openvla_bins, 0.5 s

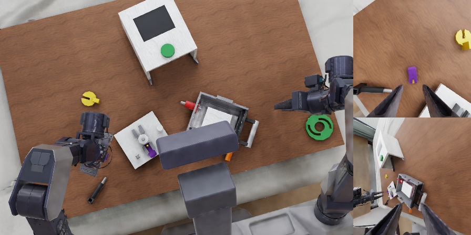R 281 -26 1169, -68 12 72, 73 11 67, 33. L -218 103 1251, -4 11 99, 37 -92 12, 35. Camera 1342, 0 -15 -99

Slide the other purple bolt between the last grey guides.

128 128 128 128 128 128 90 125 129 134 122 133 116 97
